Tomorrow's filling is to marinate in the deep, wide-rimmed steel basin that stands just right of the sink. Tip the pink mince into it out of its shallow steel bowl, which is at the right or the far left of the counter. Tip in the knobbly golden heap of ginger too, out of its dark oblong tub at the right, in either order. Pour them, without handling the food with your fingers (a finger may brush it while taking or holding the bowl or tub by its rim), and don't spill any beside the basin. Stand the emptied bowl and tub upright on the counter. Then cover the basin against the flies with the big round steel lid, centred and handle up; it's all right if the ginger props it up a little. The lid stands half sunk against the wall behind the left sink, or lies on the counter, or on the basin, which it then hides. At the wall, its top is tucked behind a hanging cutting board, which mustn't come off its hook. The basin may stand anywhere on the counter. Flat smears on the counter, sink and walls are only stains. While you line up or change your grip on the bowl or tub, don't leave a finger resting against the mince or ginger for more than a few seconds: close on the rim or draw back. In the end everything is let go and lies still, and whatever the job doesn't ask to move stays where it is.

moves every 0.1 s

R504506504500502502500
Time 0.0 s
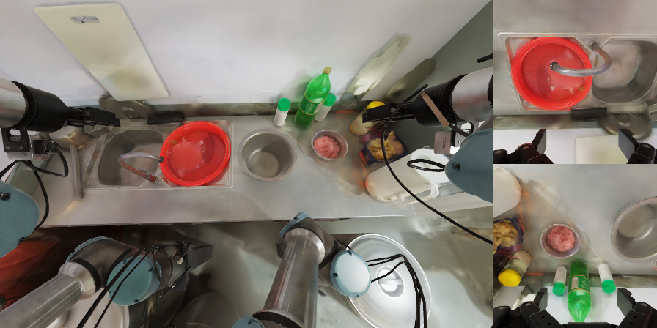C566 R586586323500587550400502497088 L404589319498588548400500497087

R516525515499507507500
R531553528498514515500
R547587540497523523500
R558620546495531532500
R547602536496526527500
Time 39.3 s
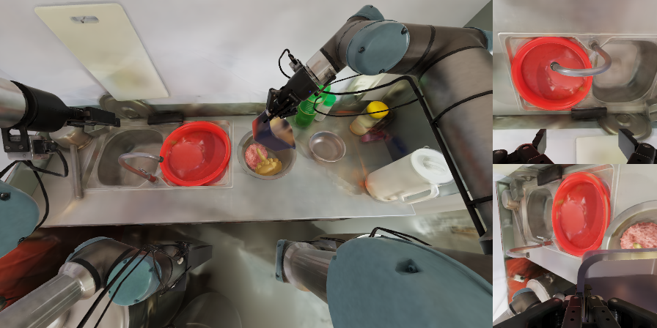C566 R513607338437574477575566506004 L404589319498588548400500497087

R500496501501501495496
R500497501
R499498500
hold
hold
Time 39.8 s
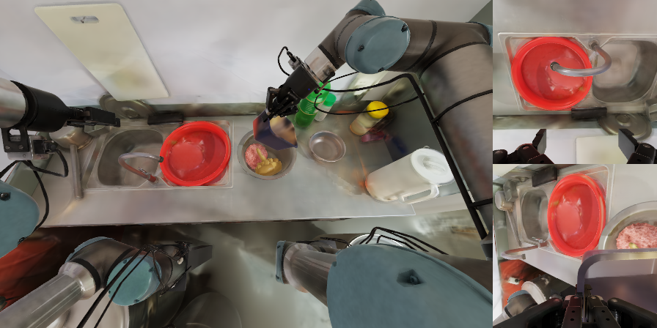C566 R513606338439576478577563505004 L404589319498588548400500497087

R507505502499502499496
R529522505497507494496
R560546508493515486496
R597573507488525478496
R586565505489522480496
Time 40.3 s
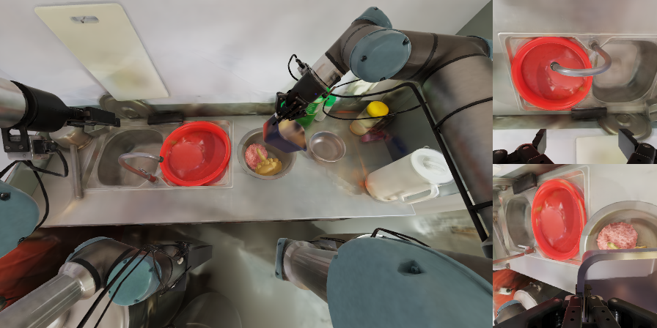C566 R525615340445581480583555494004 L404589319498588548400500497087

R612580498486530475496
R585561496489523481496
R610576486486531475496
R585558487489525481496
R610573474486533475496
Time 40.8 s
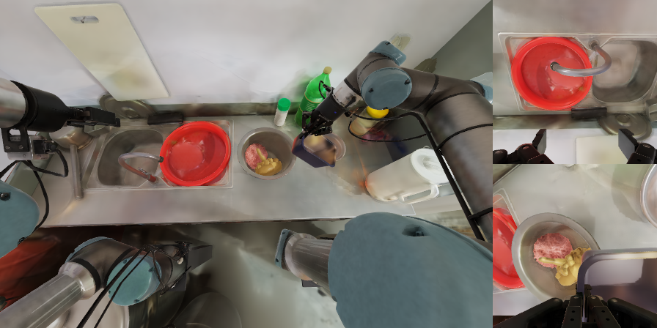C566 R554636339460590483588532464004 L404589319498588548400500497087

R584555477489526481496
R604566463487533476496
R613570449485538473496
R592557456488531478496
R591556447488533477496
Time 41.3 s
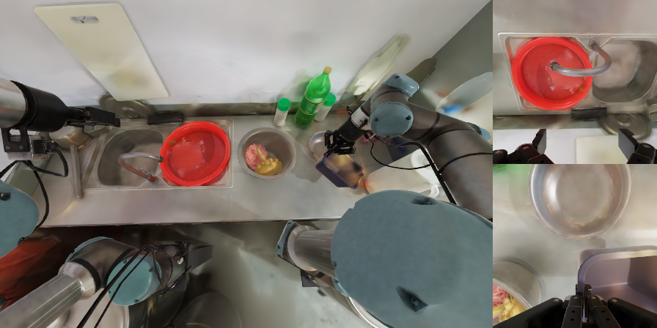C566 R585654329478596482575505434004 L404589319498588548400500497087

R579548447489530479496
R564539453491526482496
R544527465493518488496
R526517477495511493496
R513510487497506496496
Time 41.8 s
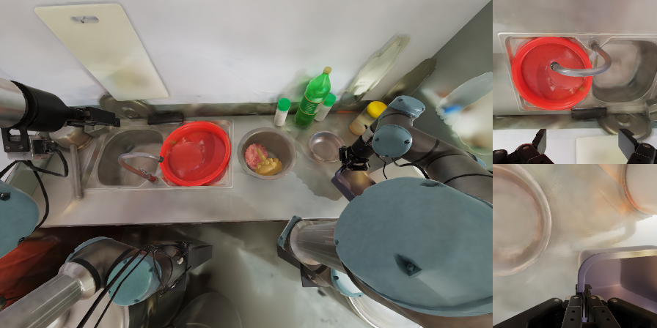C566 R603665318489597478556488418004 L404589319498588548400500497087

R506506492498503498496
R502504495
R501503496
R500502497
R500502498
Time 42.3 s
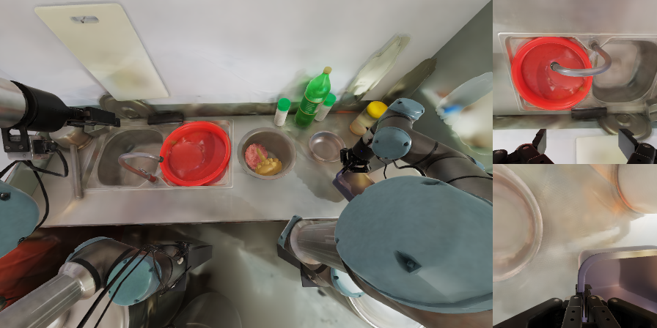C566 R604666316490597477554486417004 L404589319498588548400500497087

hold
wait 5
R500505501
R500511501
R500517501
R499521500
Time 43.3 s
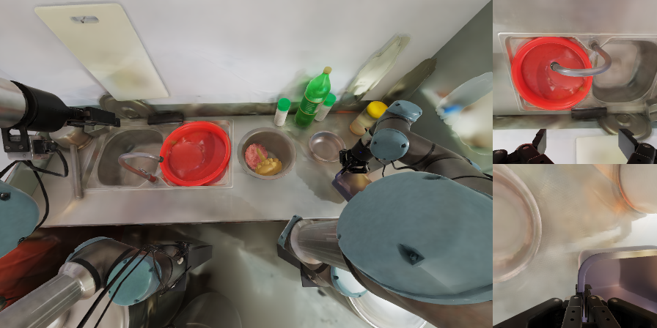C566 R604668316490597477554486417004 L404589319498588548400500497087

R499523500
R499524500
R499524500
R499521500
R500517500
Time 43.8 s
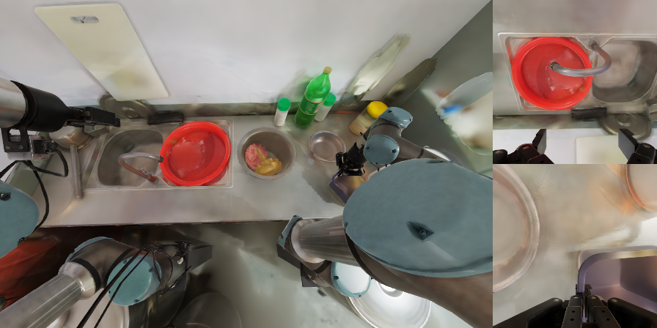C566 R604675316490597477555486417004 L404589319498588548400500497087

R500513500
R500510500
R500506500500500500532
R499504499500500500532
R499502499500500500532
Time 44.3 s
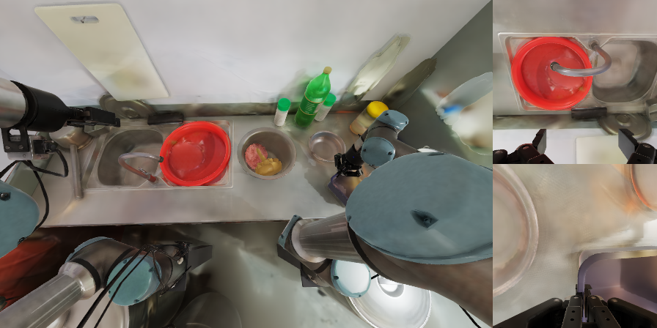C566 R604678316490597477555486417010 L404589319498588548400500497087

R499501499500500500532
R499501499500500500519
hold
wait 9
R502491502
R503482504
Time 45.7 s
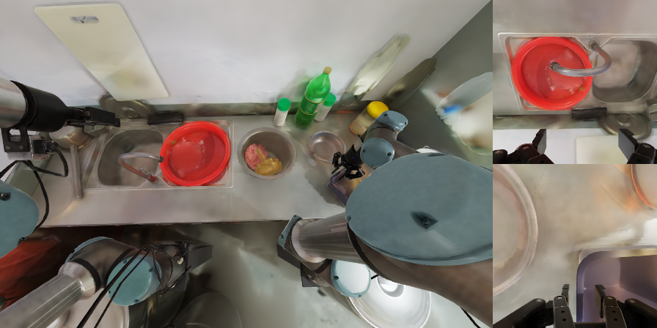C566 R604677316490597477555486417036 L404589319498588548400500497087

R504466507
R504452509
R504455508
R503462506
R502474504
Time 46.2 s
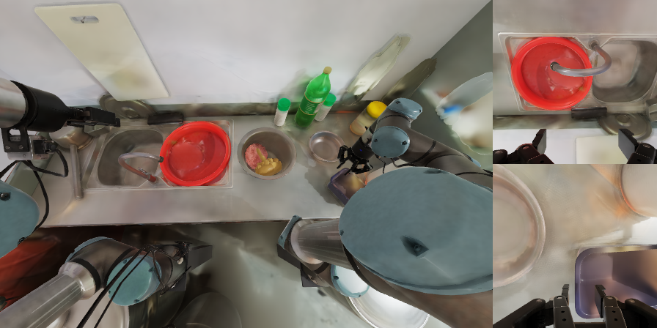C566 R605666318490597477555486417036 L404589319498588548400500497087

R501485503
R501492502
R500496501
R500498501
hold
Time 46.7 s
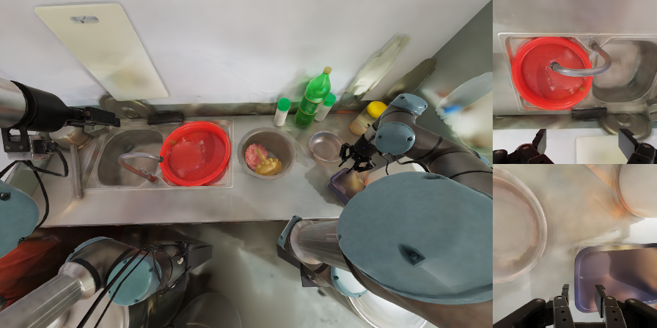C566 R605663319490597477555486417036 L404589319498588548400500497087

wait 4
L500500502
L501501506500502500500
L501503514501505501500
L501505524501508501500
L500507534502512502500
L499511544503515502500
L495513553505518503500
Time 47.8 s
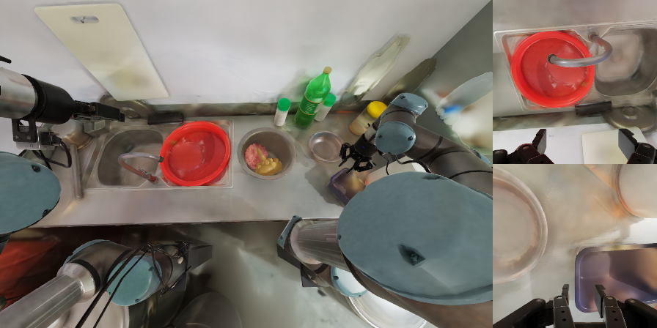C566 R605663319490597477555486417036 L404590327502587549400499506087

L491517560506521504500
L485520566508523505500
L478524570510525506500
L470528573512527508500
L461532573514528510500
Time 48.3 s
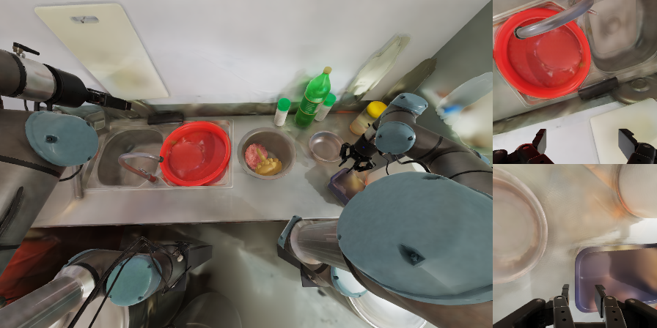C566 R605663319490597477555486417036 L399597347510583555405492530087

L453535571516528511500
L445538567517528513500
L439541561518527515500
L434543554519527517500
L430544546520526518500
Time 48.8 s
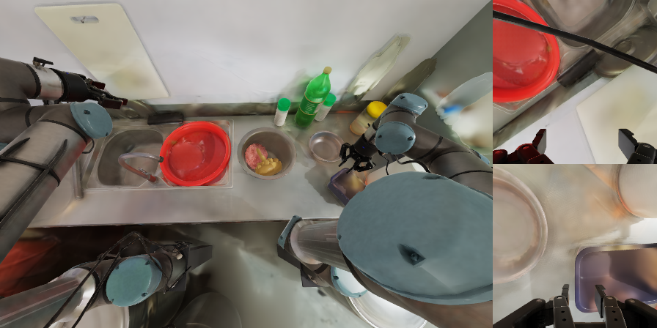C566 R605663319490597477555486417036 L383608367516574565419472552087

L429544537520524519500
L430544529519522519500
L432542521518520519500
L437540514517518518500
L443536508515515517500
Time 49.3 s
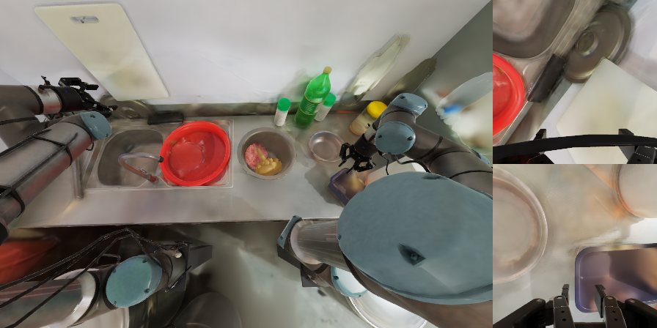C566 R605663319490597477555486417036 L362621375519564574441447561087

L451530504513513515500
L461525501511510513500
L472518500508507509500
L482512500505505506500
L490507499503503503500
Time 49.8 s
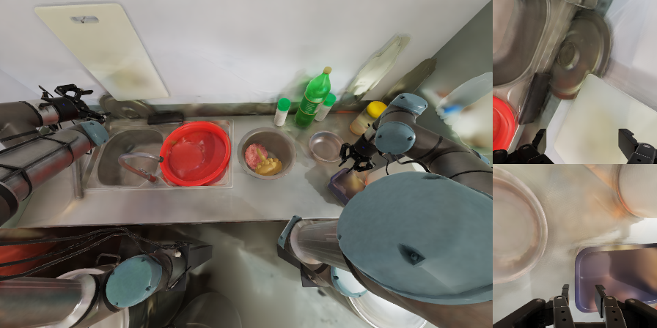C566 R605663319490597477555486417036 L351627376519558579454434560087

L495504500
L497502500
hold
hold
hold
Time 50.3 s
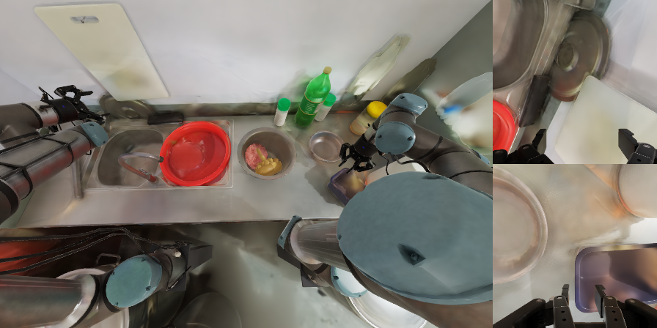C566 R605663319490597477555486417036 L350628376519558579455433560087

L497505504501500501500
L490517515503503505500
L481536529506506509500
L470560542510509515500
L463585549514512519500
L459606549516513523500
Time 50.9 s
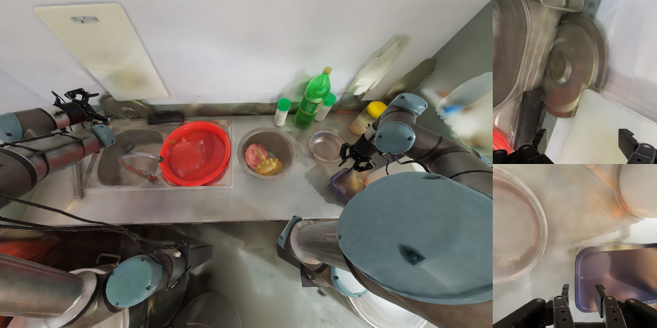C566 R605663319490597477555486417036 L344641385519554582467425557087

L468588536513511518500
L471596529513511519500
L475597520513510519500
L479595513512509519500
L484580508510508516500
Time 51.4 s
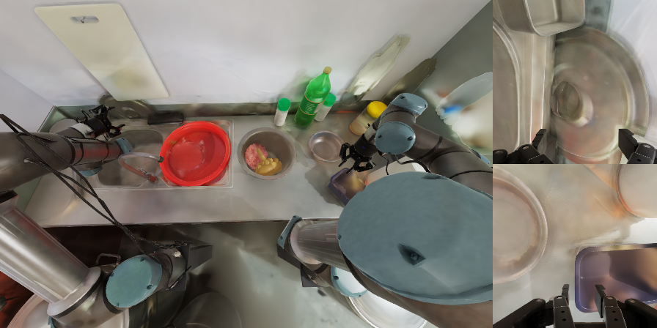C566 R605663319490597477555486417036 L334670394518546587490413548087

L490556503507505511500
L495534501504503507500
L498518500502502503500
L499509500
L500504500
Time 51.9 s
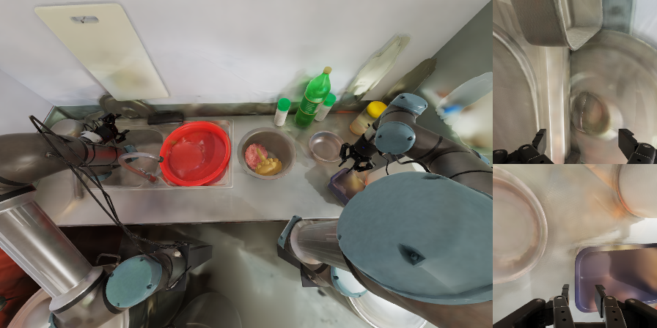C566 R605663319490597477555486417036 L332681394518543588499410544087

hold
hold
hold
hold
hold
L500501503500500500460
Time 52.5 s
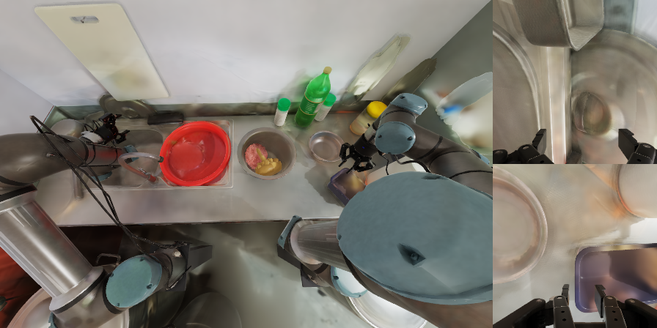C566 R605663319490597477555486417036 L332682394519543588499410544087

L501503506500500500460
L502505508500500500460
L503507510
L503508511500499500460
L503508512500499500460
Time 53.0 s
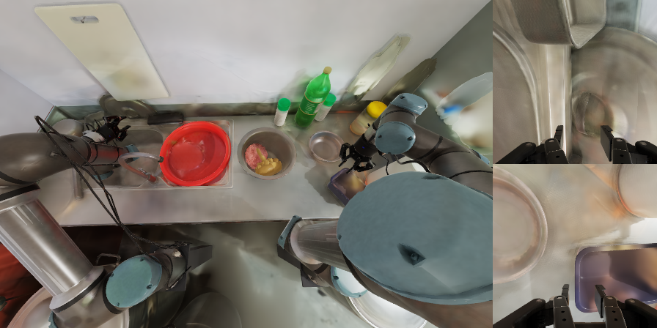C566 R605663319490597477555486417036 L333683397519543588499410544048

L503508512500500500472
L503508512500500500473
L503508512500500500478
L503508512500500500490
L503508512
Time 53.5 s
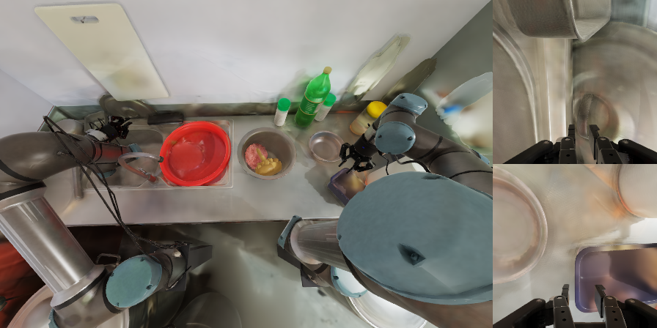C566 R605663319490597477555486417036 L334685400518543589499410544020

L503508512
L504507512
L504506512
L504505510
L503503510
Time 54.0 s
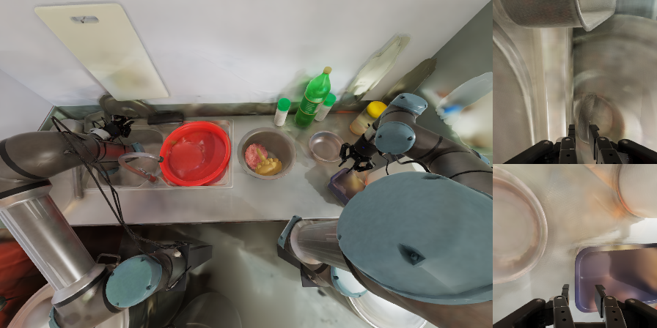C566 R605663319490597477555486417036 L335687404518543589499410544020

L502502510
L501501509
L501501509
L500501508
L500501508
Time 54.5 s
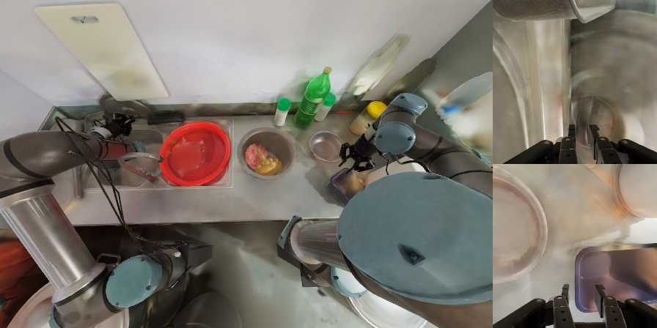C566 R605663319490597477555486417036 L335687406518543589499410544020

L500501507
L500501506
L500500505
L501500504
L501500504
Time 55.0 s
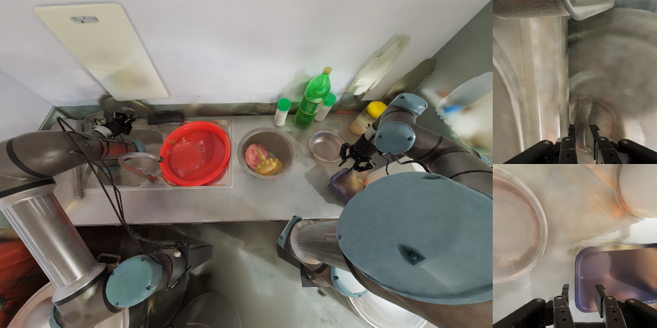C566 R605663319490597477555486417036 L335687408518543589499410544020

L501501503
L500501503
L500501503
L500501503
L500501504
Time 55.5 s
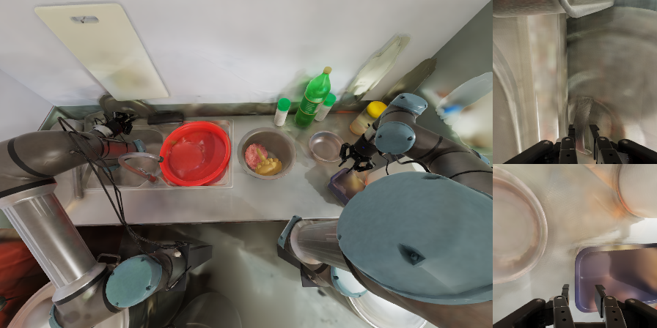C566 R605663319490597477555486417036 L335687409518543589499410544020

L501500504
L501500504
L501500503
L500501503
L500501503
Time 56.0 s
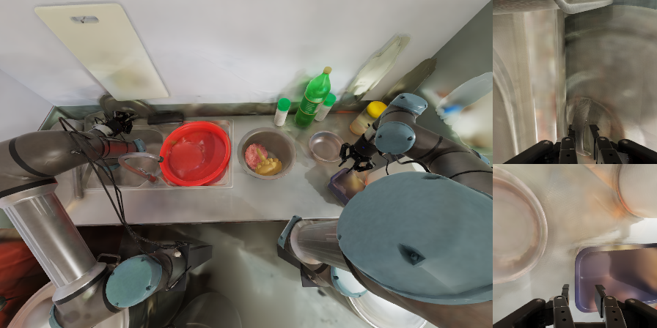C566 R605663319490597477555486417036 L335687409518543589499410544020

L500501503
L500501504
L500500500
hold
L500500499
L500499498
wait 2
L500498499
L500497500
L500497500
L500498500
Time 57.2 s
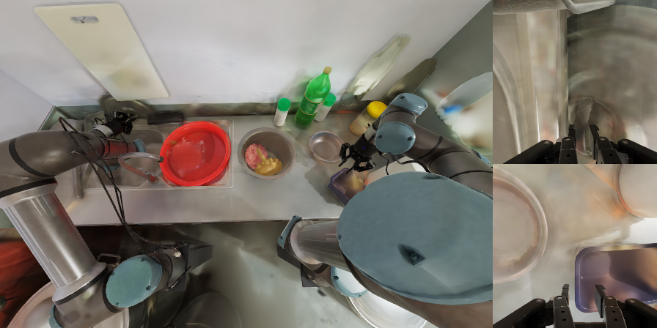C566 R605663319490597477555486417036 L335688409518543588498410544020

hold
hold
hold
hold
L500500500500500500480
L500500499500500500480
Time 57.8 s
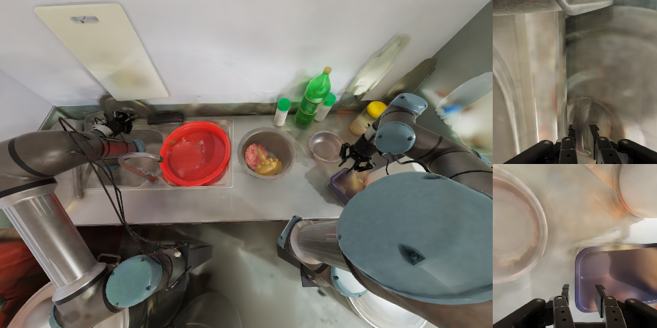C566 R605663319490597477555486417036 L335687409518543589499410544020

L500500499500500500480
L500499498
L499497499500500500488
L498494499500500500488
L492486499500500500488
L487480499
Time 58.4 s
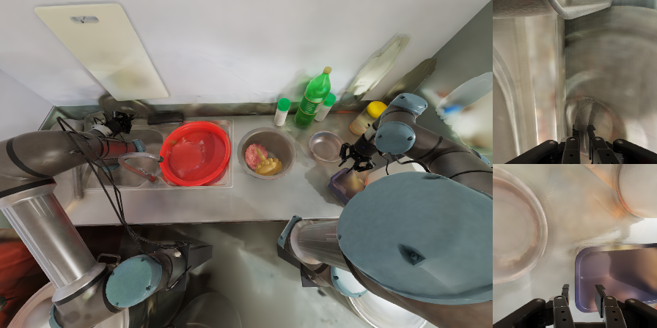C566 R605663319490597477555486417036 L334686409518543588499410544011

L483474499
L479470499
L477469499
L475469499
L474469499
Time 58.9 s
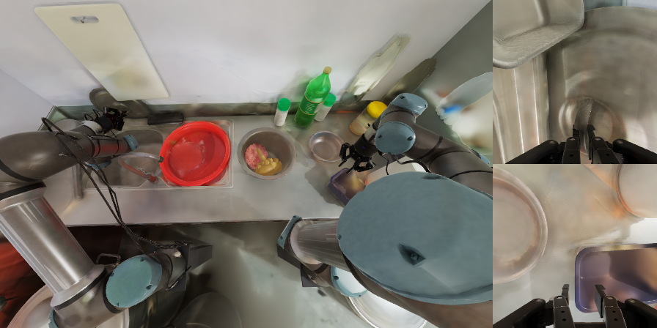C566 R605663319490597477555486417036 L328678408518543588499410544011

L473470499
L472471499
L471471499
L471471499
L471471499
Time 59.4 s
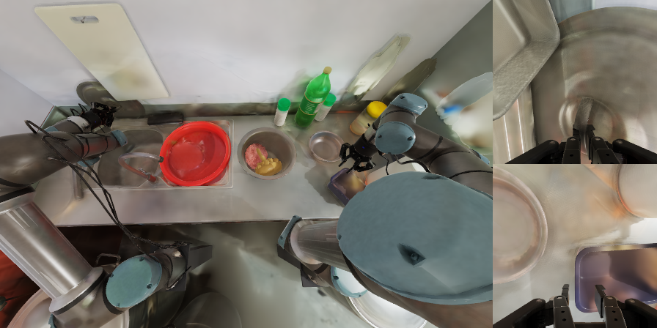C566 R605663319490597477555486417036 L320670408518543588499410544011

L471471499
L471472499
L471471499
L471471499
L471470499
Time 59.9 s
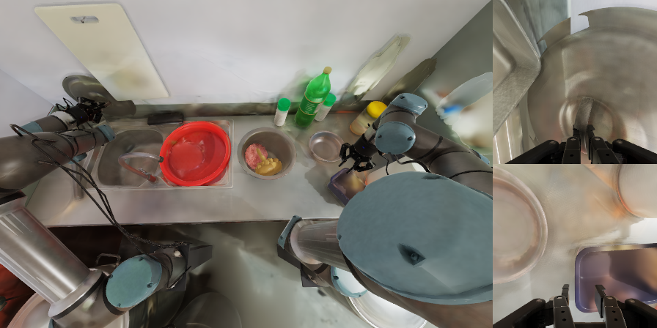C566 R605663319490597477555486417036 L312662407518543588498410544010

L471468499
L470461499
L468455498
L465442497
L463431495
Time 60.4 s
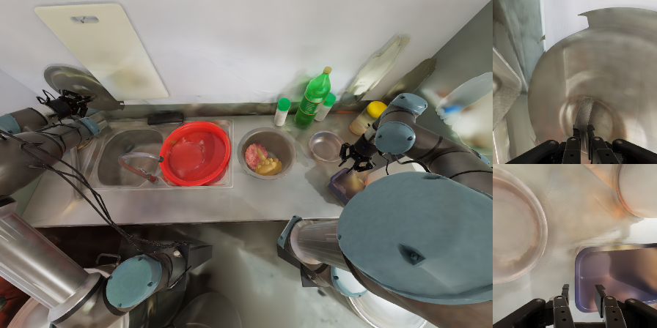C566 R605663319490597477555486417036 L302650407518543588498410544010

L468424484
L473421472
L483422457
L490441463
L495444455500500500492
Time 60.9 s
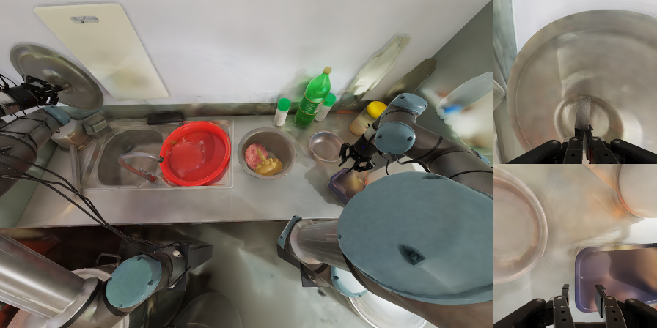C566 R605663319490597477555486417036 L295628399518543589499410544006

L499448453500500500493
L500447449500500500495
L501453453
L501460460
L501472472
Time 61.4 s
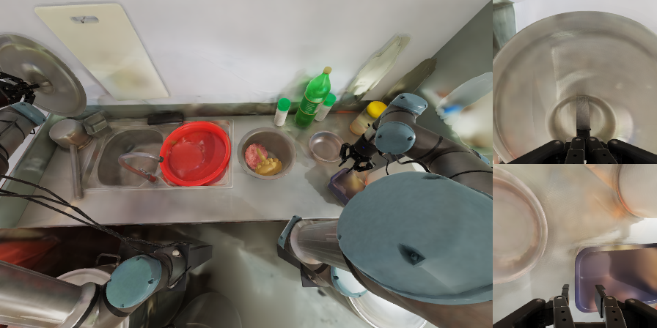C566 R605663319490597477555486417036 L295614385518543588499410544001

L500482482
L500490490
L500495495
L500498497
L500499498
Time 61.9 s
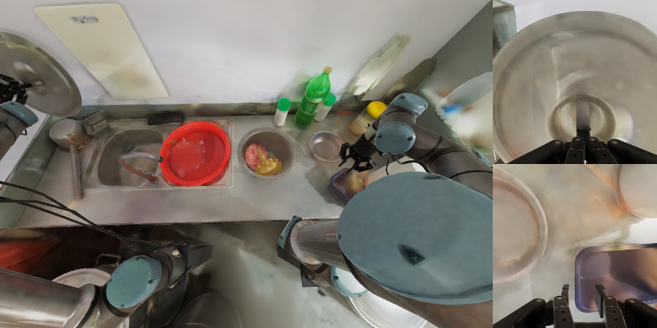C566 R605663319490597477555486417036 L295611382518543589499410544001

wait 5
L501499501
L505497500499502500499
L511494498498504500499
L520489496496507501499
L529484493494510501499
